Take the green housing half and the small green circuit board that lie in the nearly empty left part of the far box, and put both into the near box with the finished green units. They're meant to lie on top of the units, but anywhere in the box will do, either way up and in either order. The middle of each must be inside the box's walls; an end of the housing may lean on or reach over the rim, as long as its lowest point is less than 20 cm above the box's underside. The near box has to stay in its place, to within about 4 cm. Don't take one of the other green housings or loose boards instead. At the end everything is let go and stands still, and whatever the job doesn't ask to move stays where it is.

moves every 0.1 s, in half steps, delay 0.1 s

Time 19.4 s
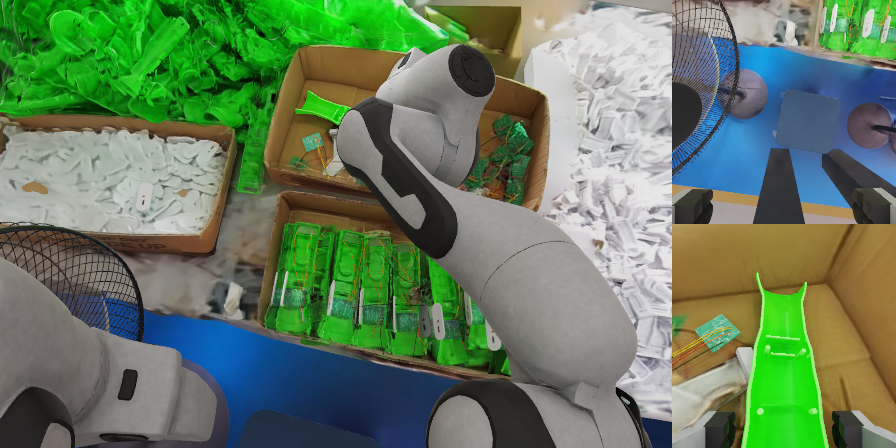C560 R513689405460583538544481588056e546629269 L451640276501600497600498494078e442552163

hold
R500500500500500500495
R500500500500500500495
R500500500500500500491
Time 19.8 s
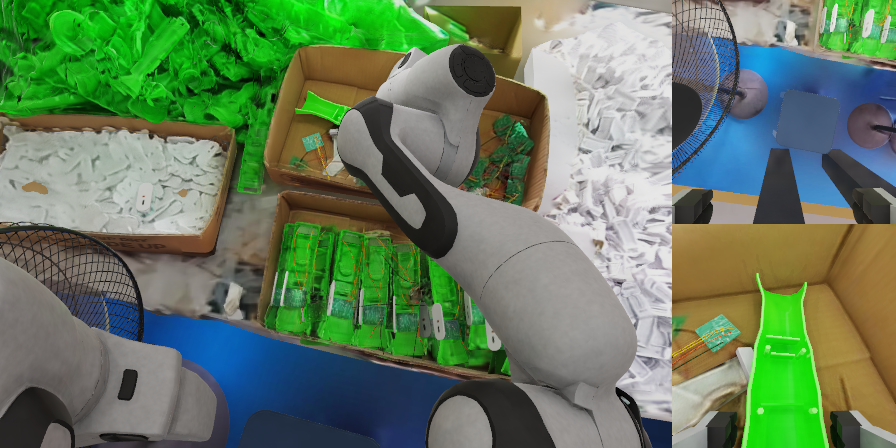C560 R513689405460583538544482588050e546629269 L451640276501600497600498494078e442552163

R500500500500500500491
R500500500500500500491
R500500500500500500491
R500500500500500500495
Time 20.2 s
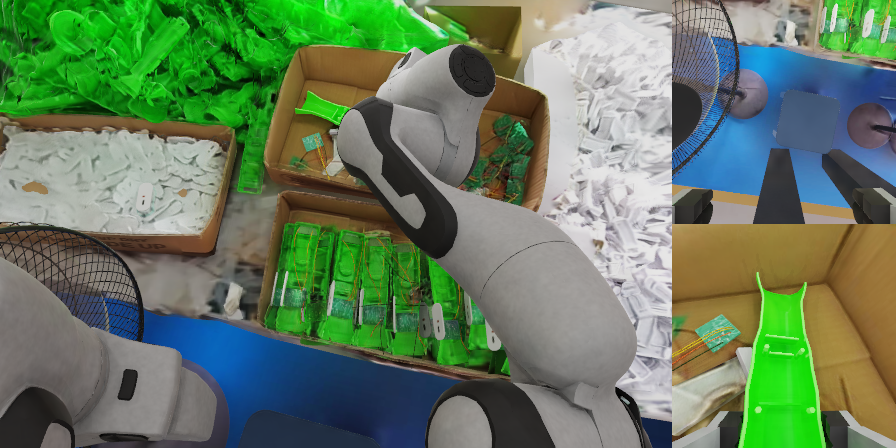C560 R513689405460583538544482588043e546629269 L451640276501600497600498494078e442552163

R500496500500500500495
R499490498500500500495
R500482494500500500506
R500476492
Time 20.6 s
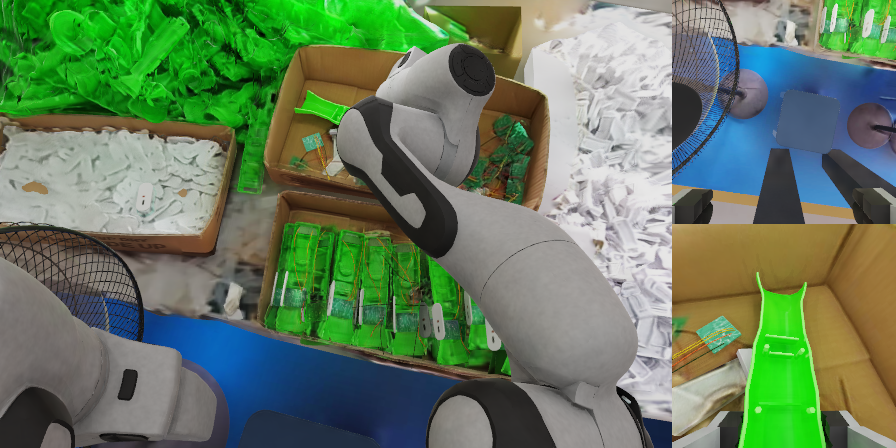C560 R513688405460583538544481588042e546628269 L451640276501600497600498494078e442552163

R505476489
R503478488
R500486492
R499494496
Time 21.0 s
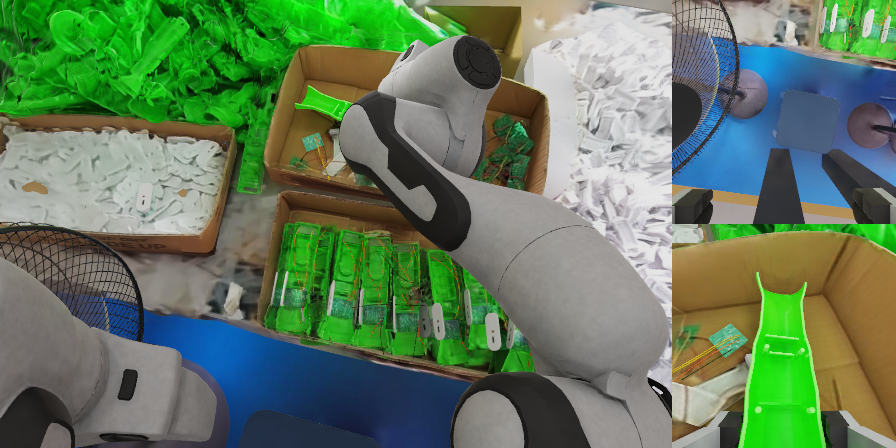C560 R514683403460584538544481588042e550621268 L451640276501600497600498494078e442552163

hold
hold
hold
hold
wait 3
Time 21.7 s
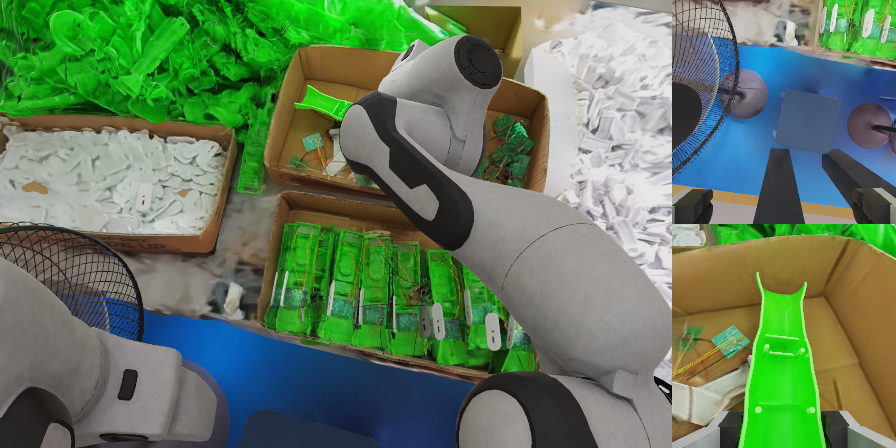C560 R513683403460583538544482588042e550620268 L451640276501600497600498494078e442552163

hold
R499488496
R501476490
R506456477
R513448468
R525446445
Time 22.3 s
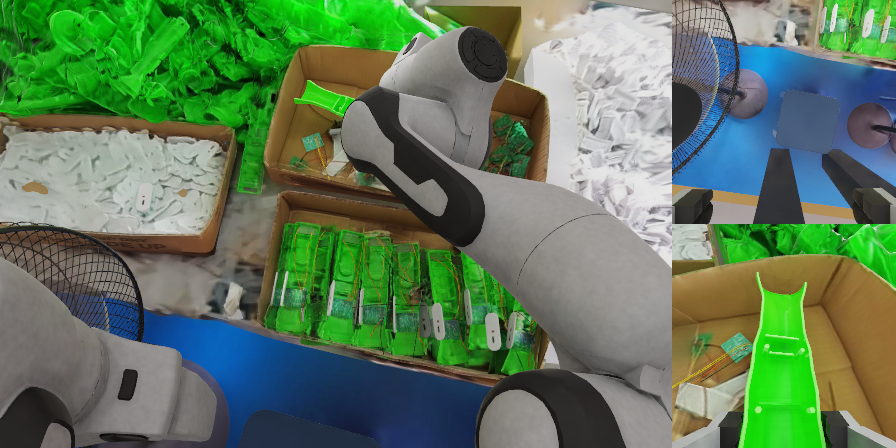C560 R514678401460583538544481588042e553614267 L451640276501600497600498494078e442552163

R534448428
R539470409
R539490403500502500500
R535506400
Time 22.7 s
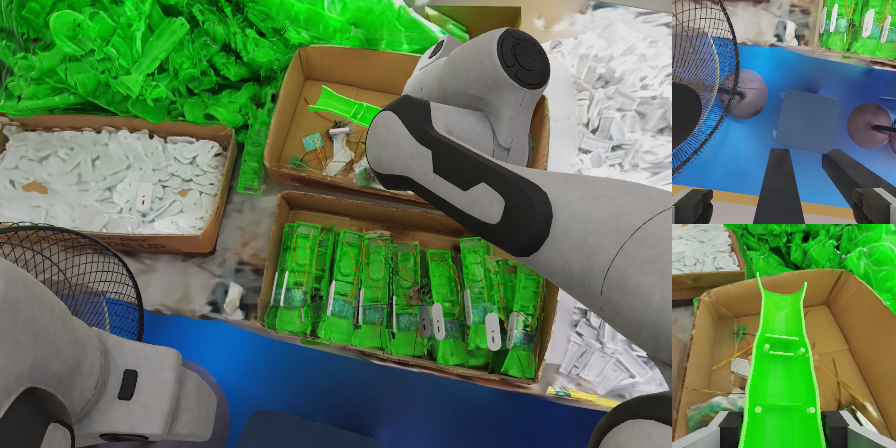C560 R520667388460584538544482588042e564593259 L451640276501600497600498494078e442552163

R535506402501502502500
R537502402
R539502403502502501500
R539504403
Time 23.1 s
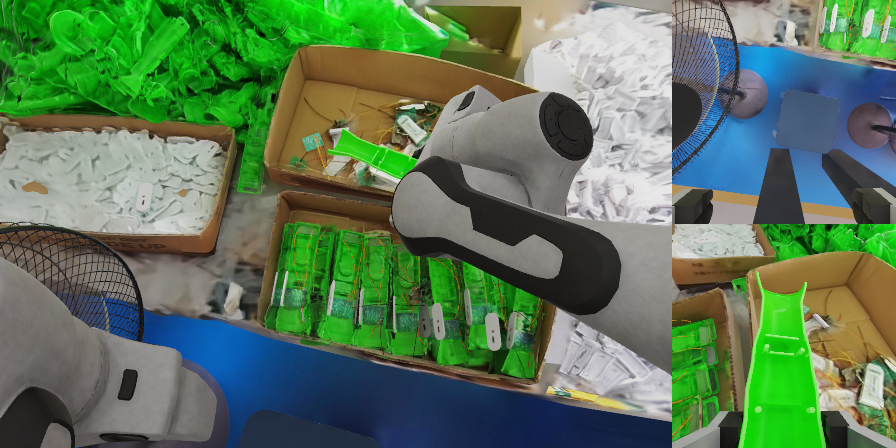C560 R529669366460583539545481587042e574579245 L451640276501600497600498494078e442552163

R537502402502504501500
R538504405
R538504405
R530530419
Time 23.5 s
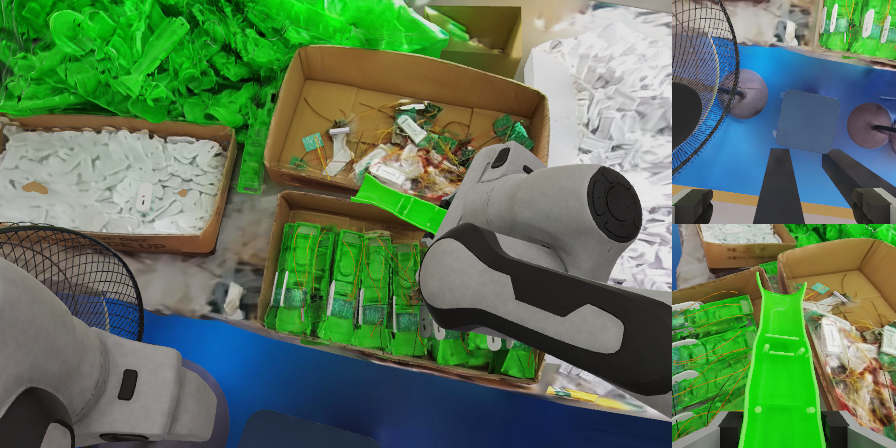C560 R536670346461583540547480586042e580570233 L451640276501600497600498494078e442552163

R527554433499502502500
R513568468
R506564493
R502546509
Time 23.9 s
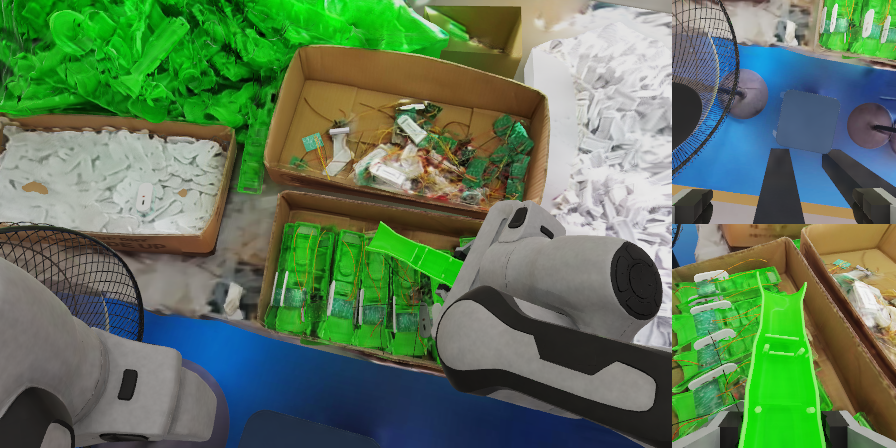C560 R540680334460582540548481586042e586571229 L451640276501600497600498494078e442552163

R500532506
R505514503
R505506503
R503502505
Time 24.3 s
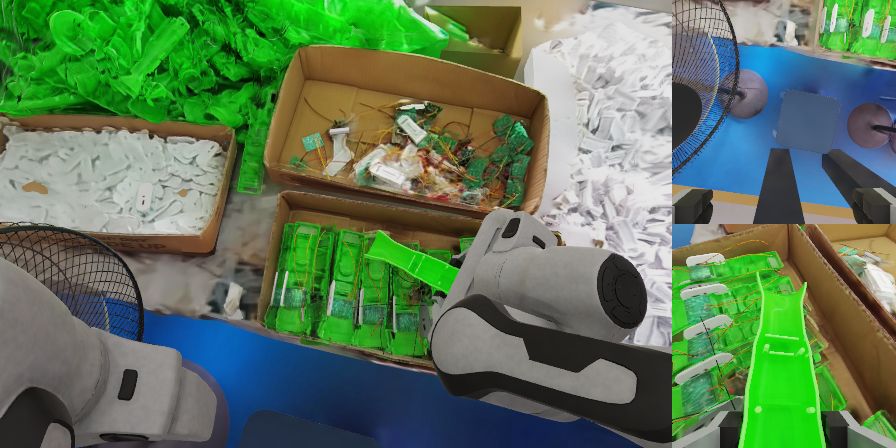C560 R540686334460583540548481586042e586575233 L451640276501600497600498494078e442552163

R501502504
hold
hold
hold
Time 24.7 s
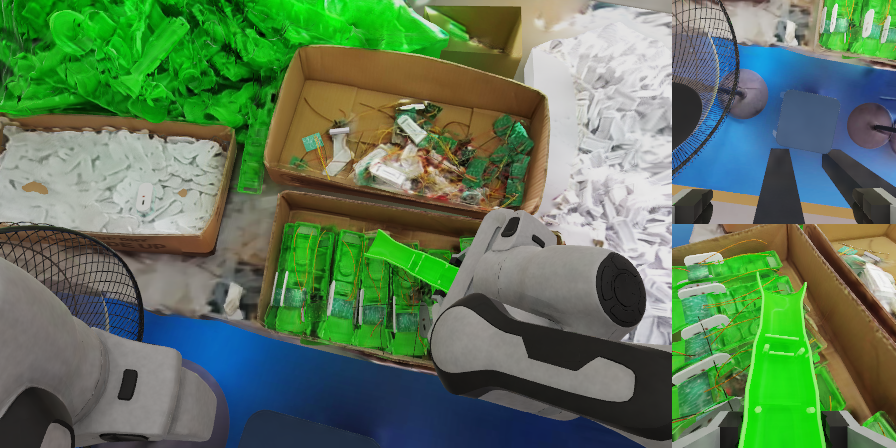C560 R540686334460583540548481586042e586575233 L451640276501600497600498494078e442552163

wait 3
R500506500
R500512500
R500514500
R501512502
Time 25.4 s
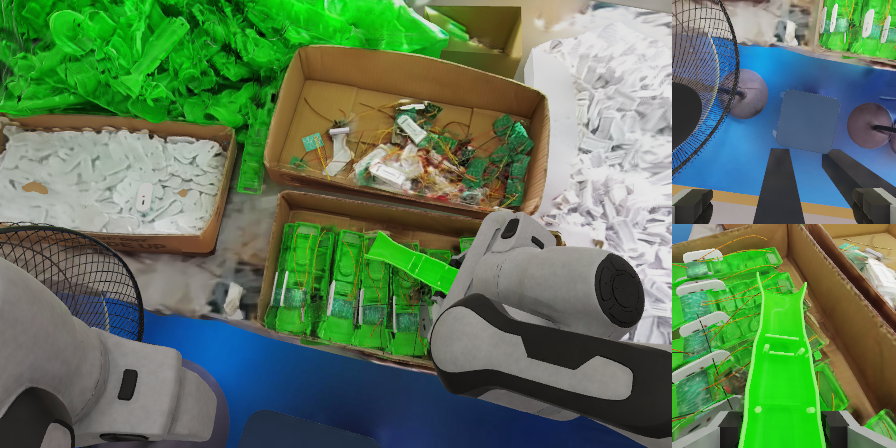C560 R540688334460583540548482586042e586576234 L451640276501600497600498494078e442552163

R502512501
R502516501
R502518501
R500512500
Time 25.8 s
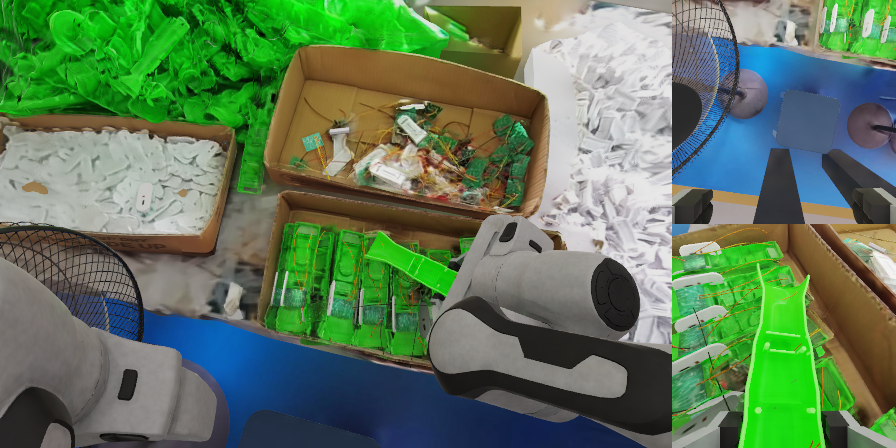C560 R540690335460583540548481586042e587577235 L451640276501600497600498494078e442552163

R500510500
R500512500
R502516501
R502518501
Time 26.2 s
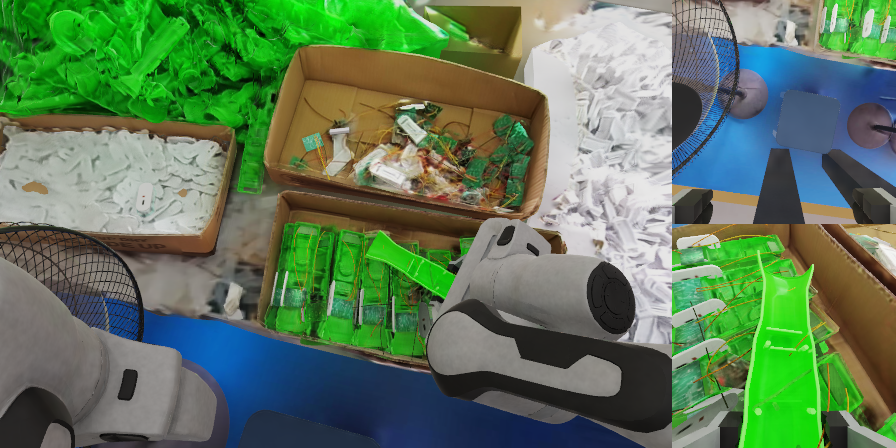C560 R540692335460583540548481586042e587578237 L451640276501600497600498494078e442552163

R500500500
hold
hold
hold
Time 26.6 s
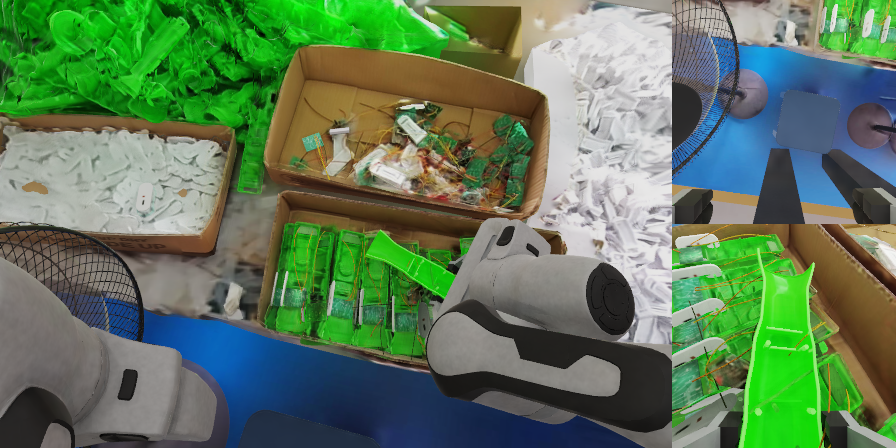C560 R540692335460582540548481586042e587579237 L451640276501600497600498494078e442552163

hold
R501500498500500500515
R501500498500500500515
R500500500500500500511
hold
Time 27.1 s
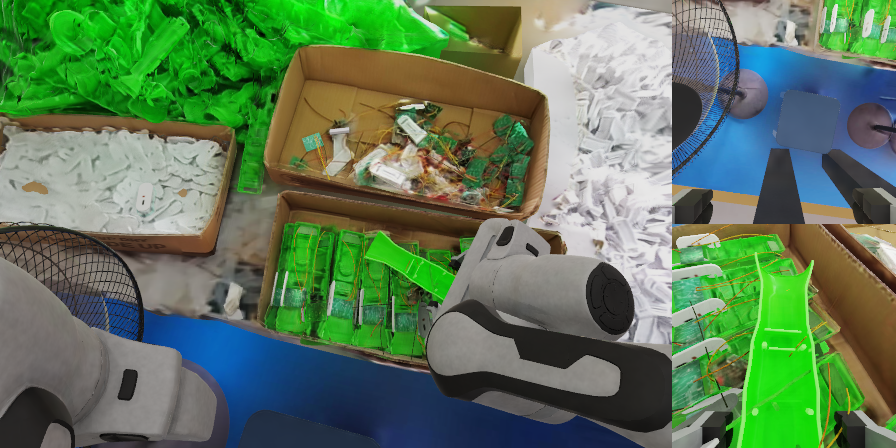C560 R540692335460583540548481586059e587579237 L451640276501600497600498494078e442552163

hold
hold
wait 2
R502486501
R500472500
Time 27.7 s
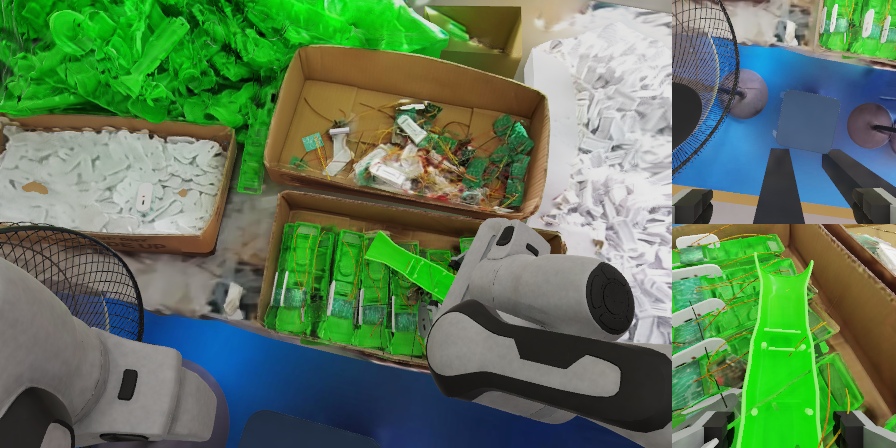C560 R540692335460583540548481586057e587579237 L451640276501600497600498494078e442552163

R507444496
R515428492
R513452491
R502486494
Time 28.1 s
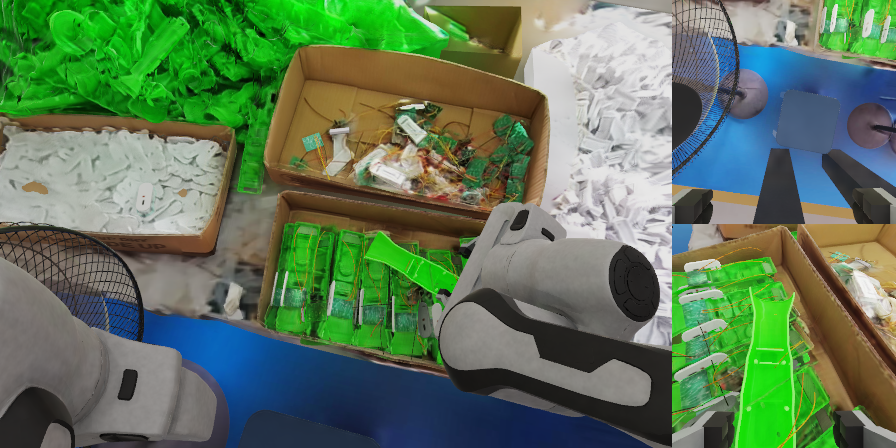C560 R543681335461583541548481586057e586573231 L451640276501600497600498494078e442552163

R492508498
R498504501
hold
hold
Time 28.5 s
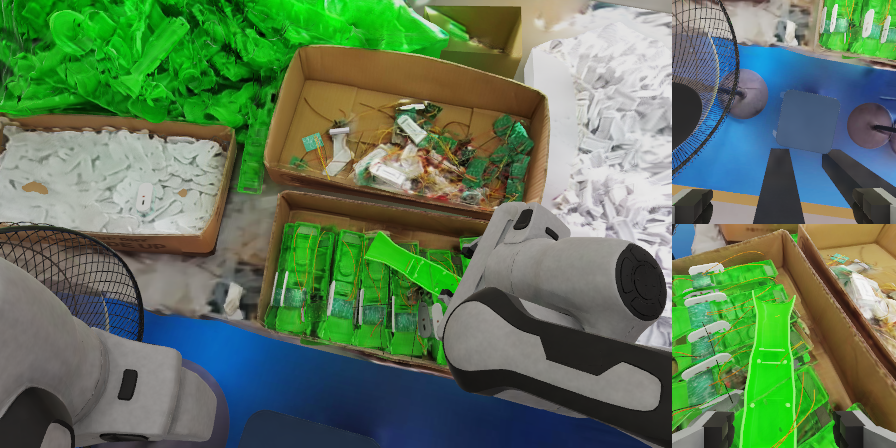C560 R542681334461583540548481586057e587572229 L451640276501600497600498494078e442552163

hold
R503488495 L507506527502502501495
R509476490 L516514554505502503495
R520460479 L529526593509504505491
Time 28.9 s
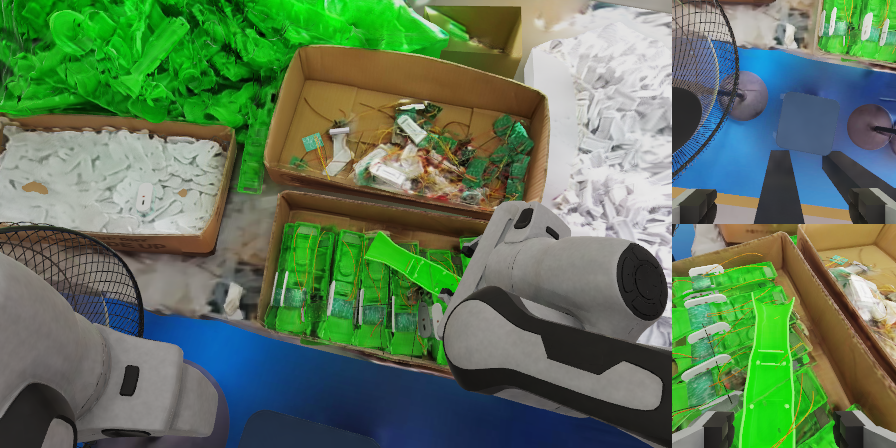C560 R542680334460582540548481586057e587572229 L452640277501600498600498494074e442552164

R526452472 L536530611509506506494
R527448470 L536528620511506507487
R525448469 L536528620511506507500
R521454475 L535528615511506505487
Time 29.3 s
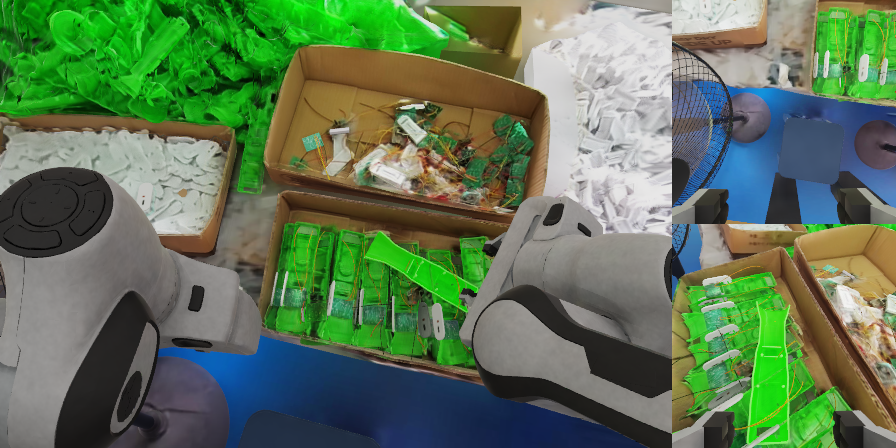C560 R548670330460582541548481586057e588566218 L459646301497600506599504489055e446546191

R519462476 L533528615511504505500
R513474483 L534528619511504507487
R508482486 L537528618511506507500
R502492492 L537528618511506507487
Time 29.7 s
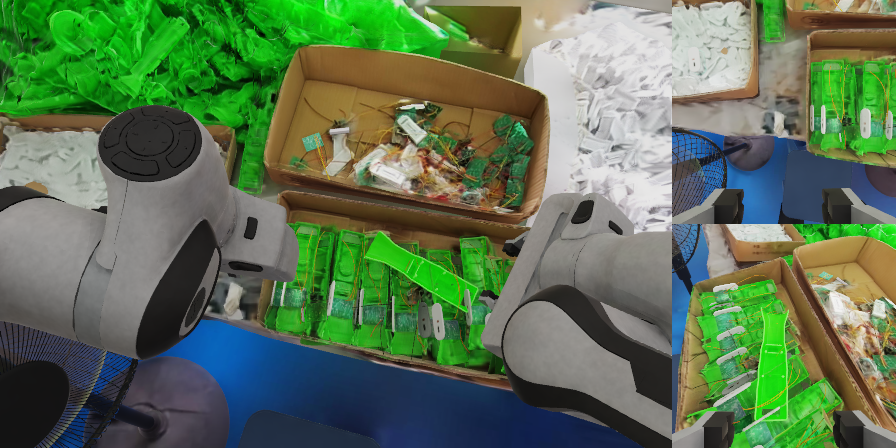C560 R551663326460582541548481586057e589563210 L466651322494599513599508486044e448548212

R499498496 L535528617511504505500
L535528617511504505486
L536528620511506507500
L534528619511506507487
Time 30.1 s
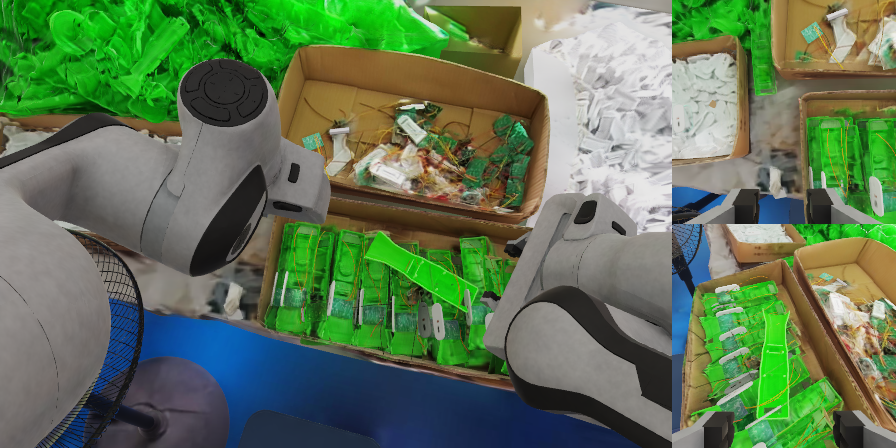C560 R552662325460582540548481586057e589562209 L474658349491597522597513482021e451557236

L534528619511506507500
L533534617511504507490
L535536617511504507500
L535552609507504504500
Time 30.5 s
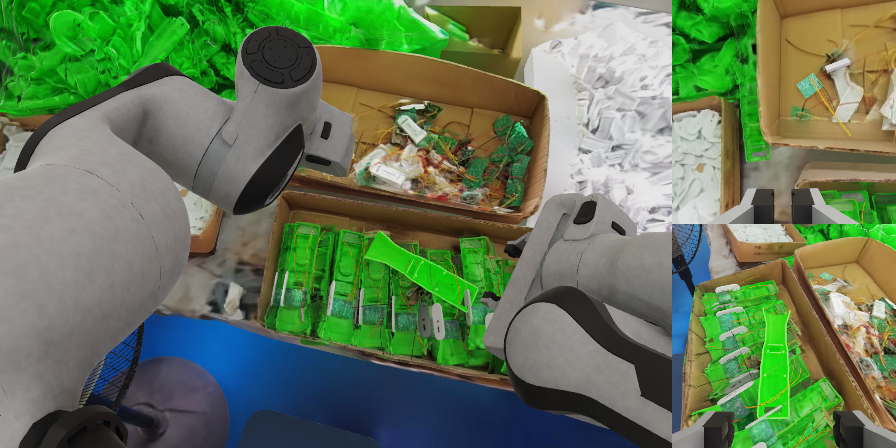C560 R551662325460582540548481586057e588562209 L481665373488594531596519479005e456572253

L531566602505502503500
L520572580503502503496
L518568563
L512546540
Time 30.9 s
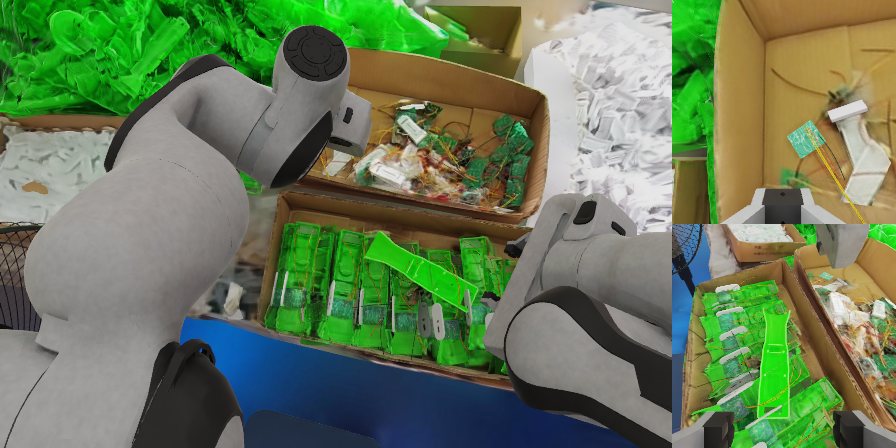C560 R551662325460582540548481586057e588562209 L487679391487593534595522478000e461592267

L507532529
L503514513
L501504504
hold
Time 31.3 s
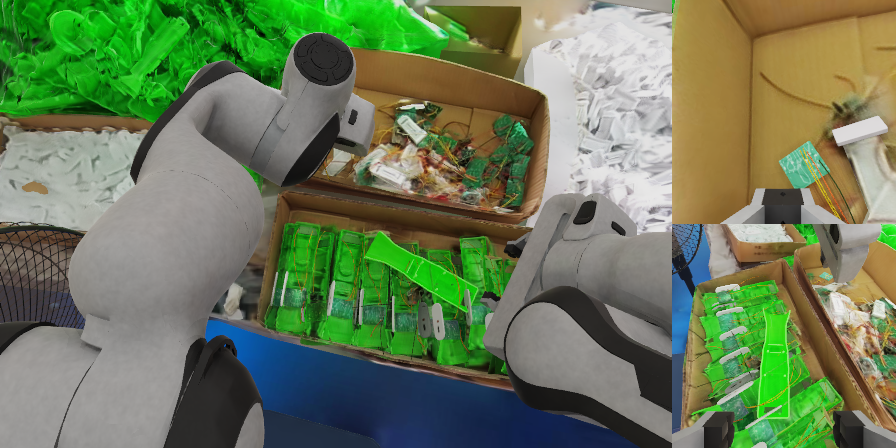C560 R551662325460582540548481586057e588562209 L488685396487593534595522478000e462602271

hold
hold
hold
L503502505502502501500
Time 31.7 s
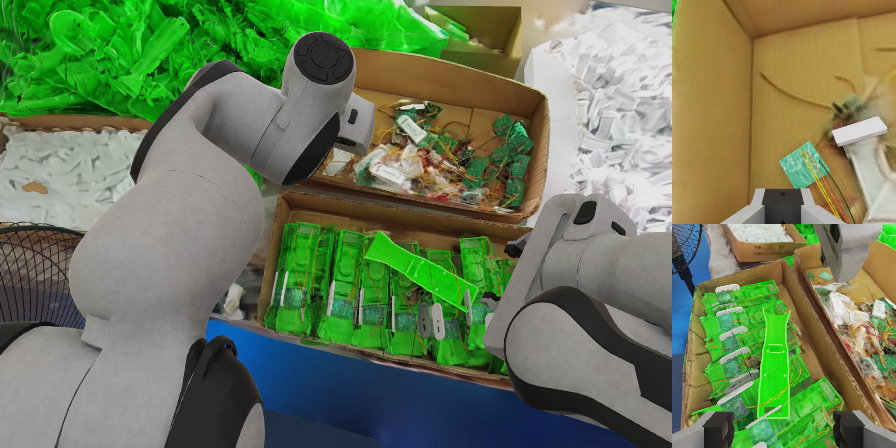C560 R552662325460582540548481586057e588562209 L488685396486593534595522478000e462602271

L504506509502504501500
L504506509
L503508511502504501500
L505504514504506501500
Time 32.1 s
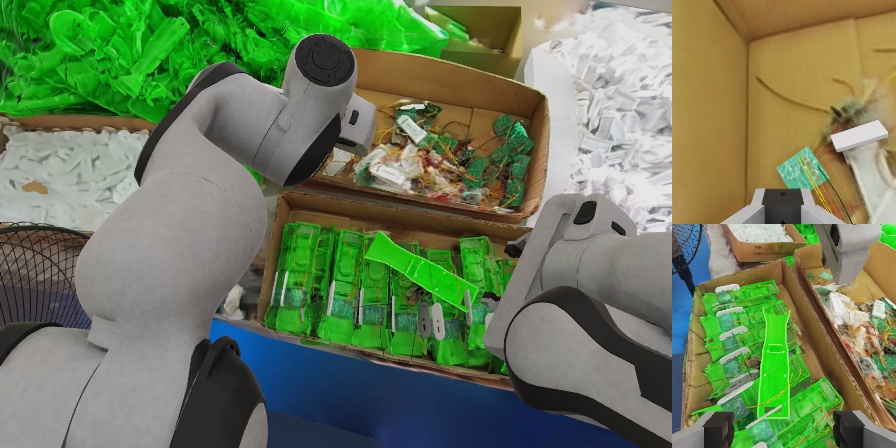C560 R552662325460582540548481586057e588562209 L489686397487593535594523476000e463604271

L503504511
L504508509502504501500
L503506511502506501500
L503504511
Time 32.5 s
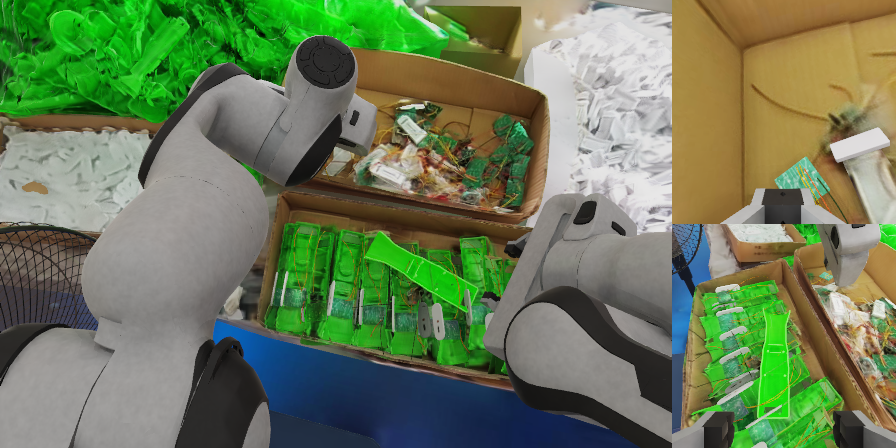C560 R551662325460582540548481586057e588562209 L490687399487592537593524473000e463607272

L504508509502502499500
L504510509502504501500
L504508509
L502510507
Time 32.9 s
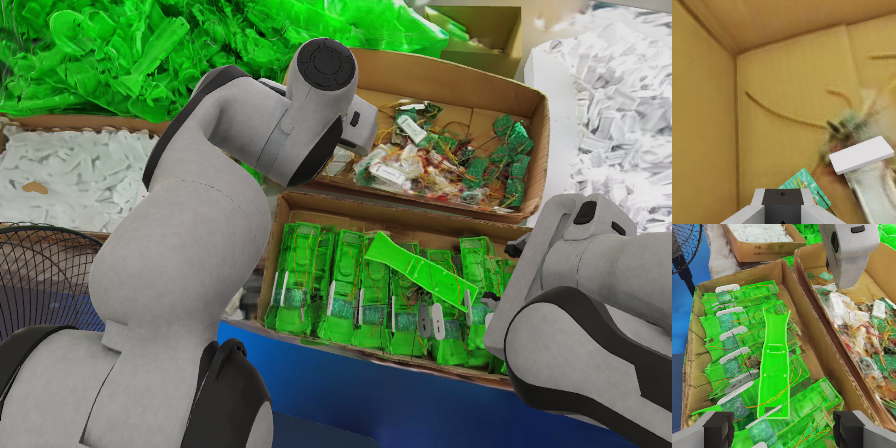C560 R552662325460582540548481586057e588562209 L490688401488591539593524471000e463610273

L503510505
L503510503
L503510503
L501508502
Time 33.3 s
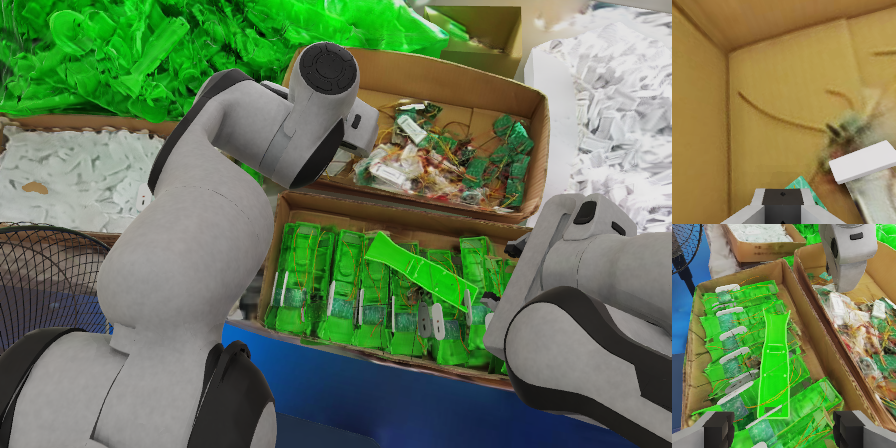C560 R551662325460582540548481586057e588562209 L491690402488591539592524471000e463612273

L501510502
L501510502
L501510502
L501514502
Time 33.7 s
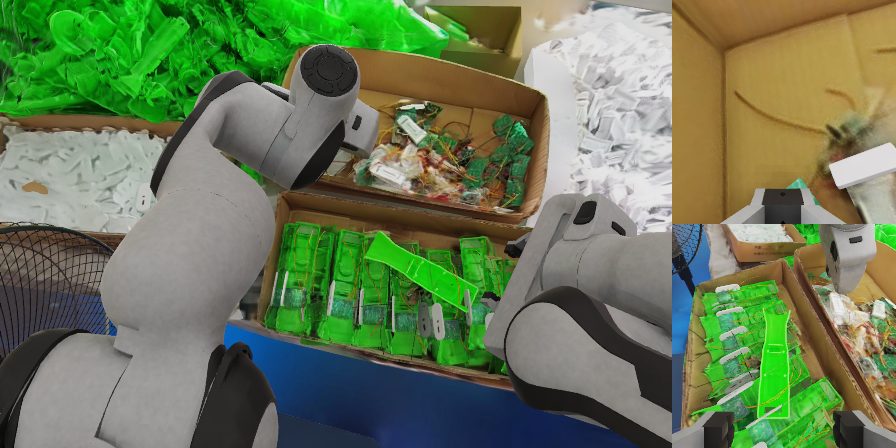C560 R551662325460582540548481586057e588562209 L491691402488591539592524471000e463614273

L500500500
L500500500
hold
hold
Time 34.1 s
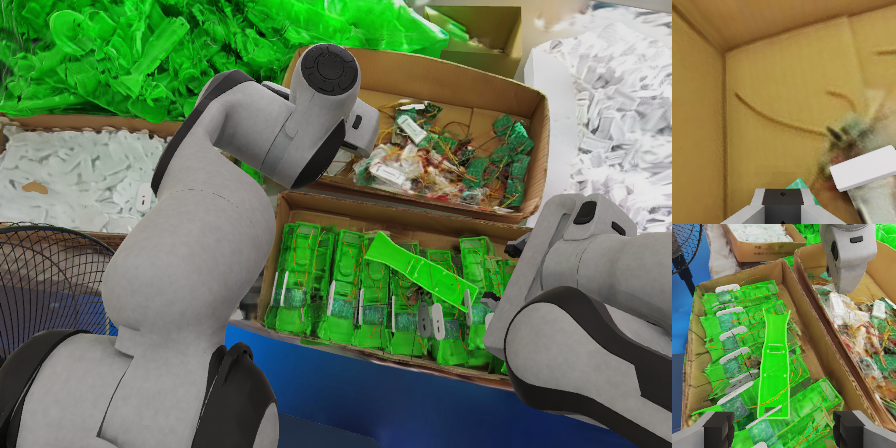C560 R551662325460582540548481586057e588562209 L491691403488591539592525471000e463614273

hold
L499502498
L499504498
L499502510505492495500
L500500523510482494500
L500500529514478495500
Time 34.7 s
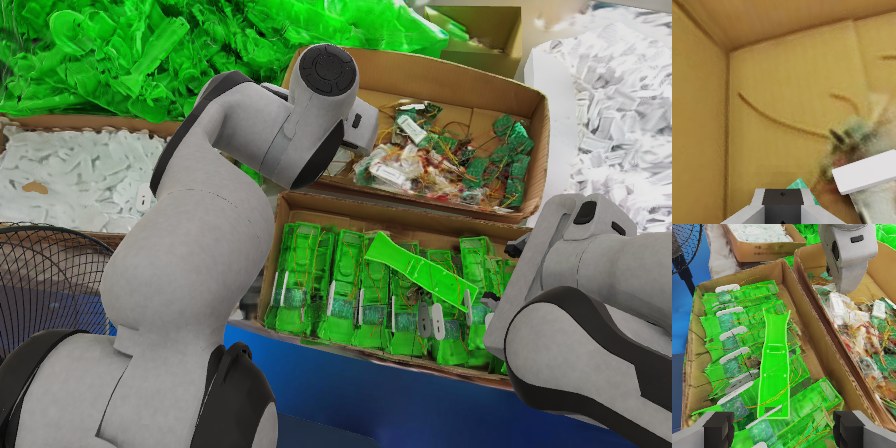C560 R551662325460582540548481586057e588562209 L491691404488591540594523475000e464615273

L503500526514478495500
L507500519514478495500
L505500518514478495500
L508498515514478495500
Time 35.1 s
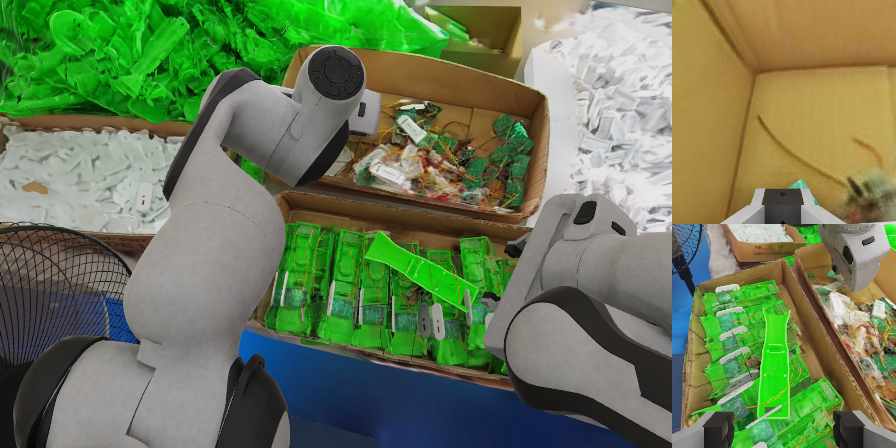C560 R551662325460582540548481586057e588562209 L491690408485587547598520493000e465622274

L511498511514478495500
L512500508514478495500
L515500506514478495500
L514500504514480495500
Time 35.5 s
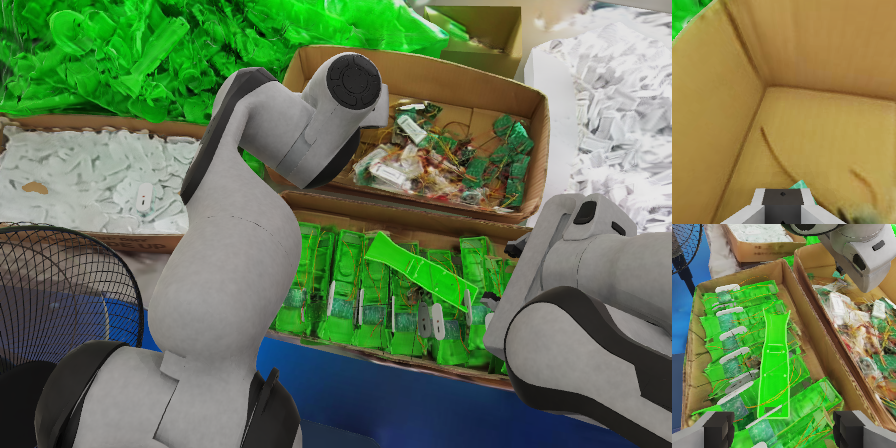C560 R551662325460582540548481586057e588562209 L493689411480583552598516511000e468626273

L515500500514482495500
L511502499509486496500
L505504497504494501500
hold
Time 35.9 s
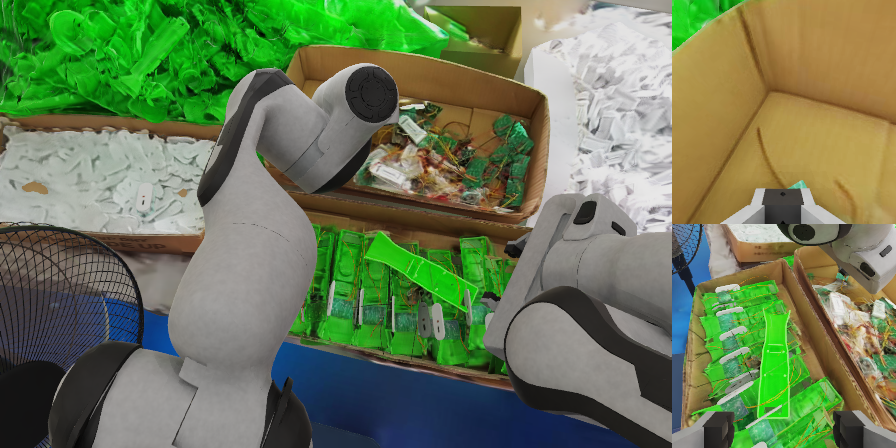C560 R551662325460582540548481586057e588562209 L496689411477580555597512523000e470627273

hold
hold
L500500500
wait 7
L499490498
L497478497501498498500
L499468496502480486540
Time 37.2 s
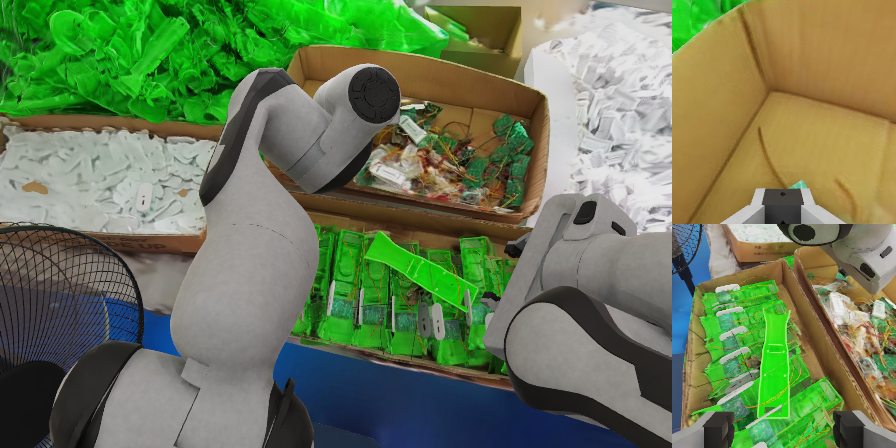C560 R552662325460582540548481586057e588562209 L495688410476580555596512524000e470626272

L500464494504464476540
L502480494508458471537
L501492496513458468515
L498502499511468474500
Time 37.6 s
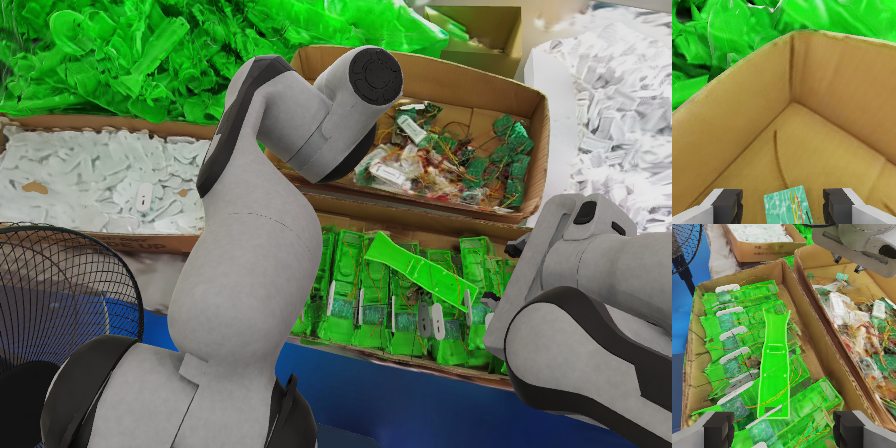C560 R552662325460582540548481586057e588562209 L496684410476582553587494549045e471621272

L498502499510478480500
L500496500505490489500
L500494500
L500494500
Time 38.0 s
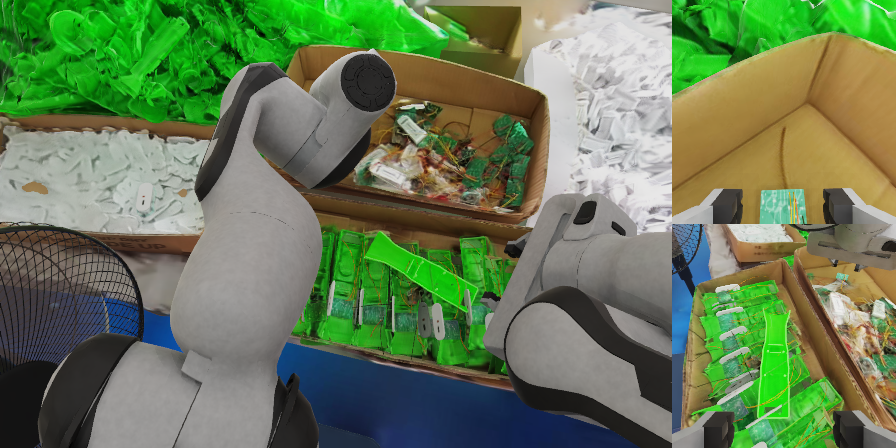C560 R552662325460582540548481586057e588562209 L495685409479581554578481560045e472620272

L500496500
L500496500
L500496500
L500496500
hold
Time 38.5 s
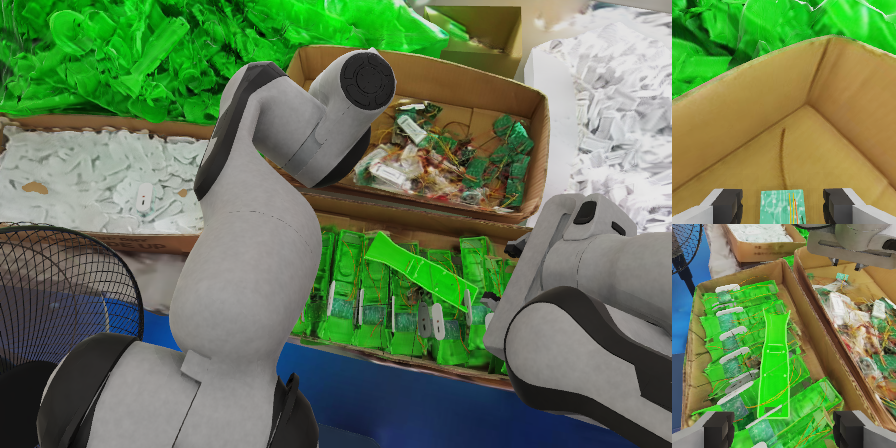C560 R552662325460582540548481586057e588562209 L495684409479581554578481559045e472619272

hold
hold
L501506502501498502500
L501516504505496505500
L503516503505496503500
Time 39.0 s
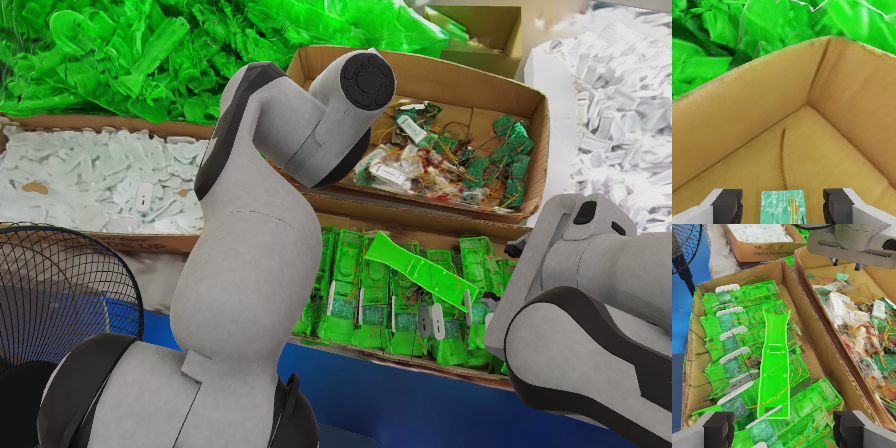C560 R551662325460582540548481586057e588562209 L495685410478581555578481560045e472620272

L503516503
L498512506
L498516506501498502500
L503520505
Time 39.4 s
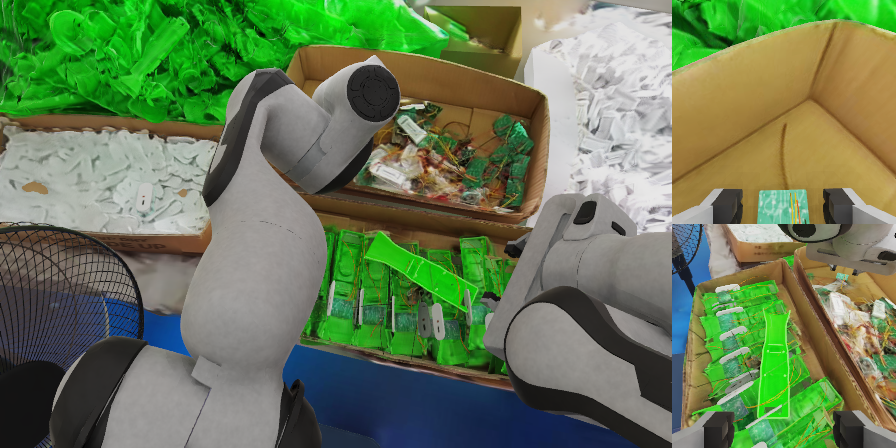C560 R551662325460582540548481586057e588562209 L495688410476580556577481560045e472624272

L505516503
L501510504
L498504501
L498504499
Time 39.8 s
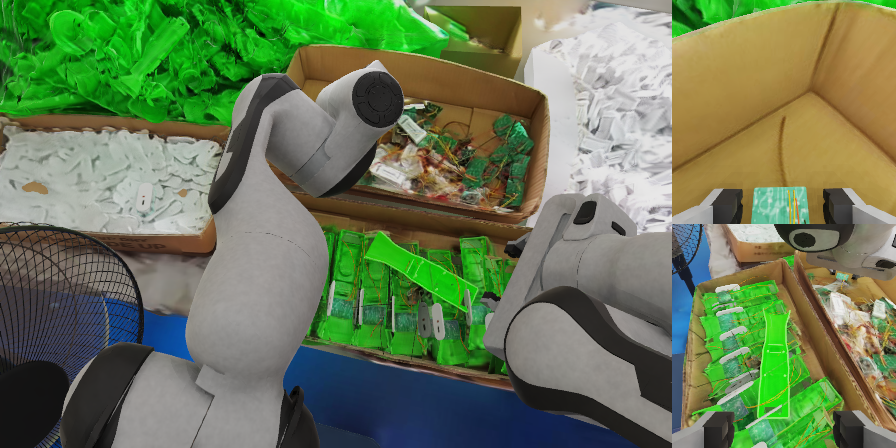C560 R551662325460582540548481586057e588562209 L496690411475579556577481561045e472629272

L498502499
L498504499500500500495
L498504499500500500495
L498504499500500500494
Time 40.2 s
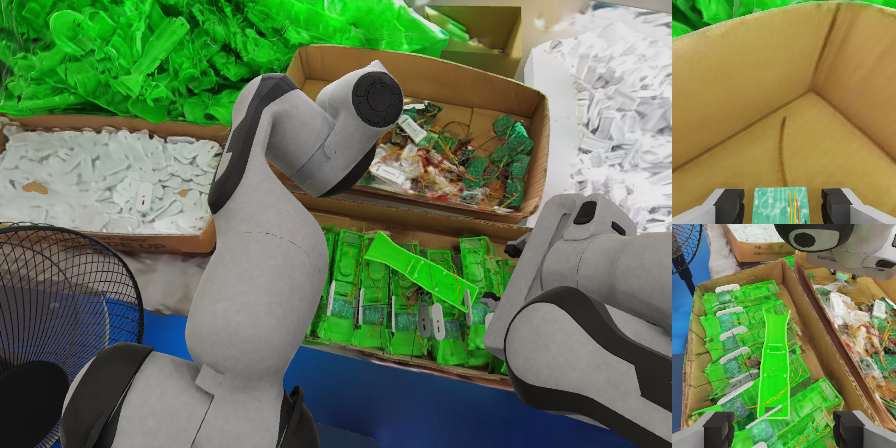C560 R551662325460582540548481586057e588562209 L496690411475579556577481561040e471629272

L499504498500500500494
L499504498498500499494
L500502500500500500494
L500502500500500500495
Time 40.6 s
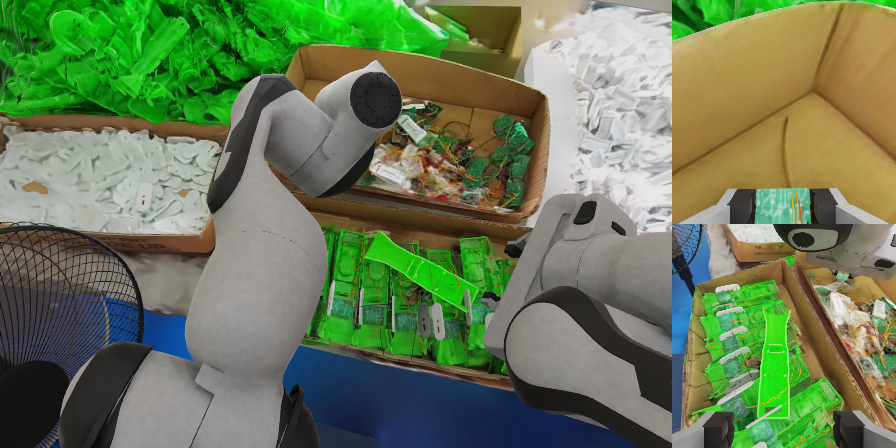C560 R551662325460582540548481586057e588562209 L496690411475579556577481560030e472628272

hold
hold
L500502500500500500507
hold
hold
L500500500
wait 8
L500494500
L499490498
L497482497
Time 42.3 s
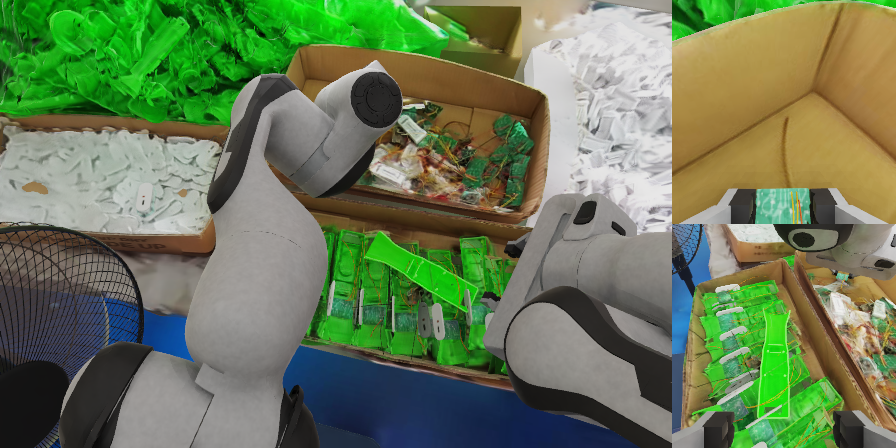C560 R552662325460582540548481586057e588562209 L496690411475579556577481561030e472628272

L497474497
L499480498
L499492498
hold
